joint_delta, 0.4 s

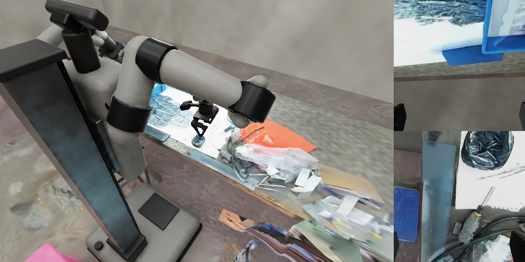R joints -56 72 -80 -141 -14 52 -61, 292 -169 165, -1 -1 -100, 99 15 -1, 89. L joints 51 78 114 -141 18 -68 -87, 276 249 362, 57 1 -82, 1 100 2, 89. Camera -274 -513 775, 60 41 -69, 57 -82 0

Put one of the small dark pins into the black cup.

R414451414534462423498500
